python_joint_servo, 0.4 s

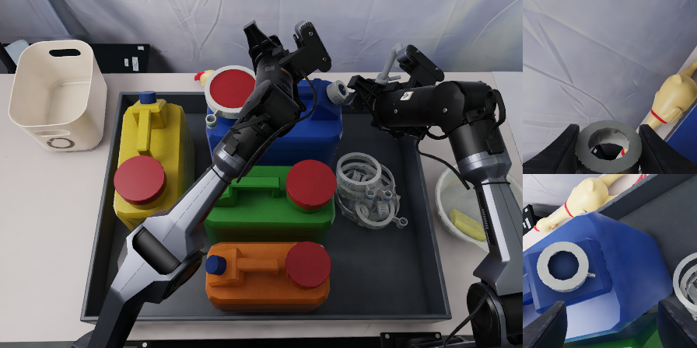R joints 8 96 -96 18 65 31, 410 -180 310, 49 32 -81, -32 -80 -51, 62. L joints -43 131 -147 37 63 16, 507 -22 353, 87 -7 -48, -45 -51 -74, 40. Camera 2 23 920, 42 -2 -91, -2 -100 1
right.servo_j([0.140, 1.668, -1.669, 0.306, 1.130, 0.546])
right.gripper.move(0.062)
left.servo_j([-0.745, 2.288, -2.558, 0.649, 1.102, 0.282])
left.gripper.move(0.040)

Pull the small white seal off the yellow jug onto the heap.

right.servo_j([0.014, 1.617, -1.488, 0.295, 1.139, 0.420])
left.servo_j([-0.850, 2.175, -2.324, 0.747, 1.012, 0.223])
left.gripper.move(0.000)
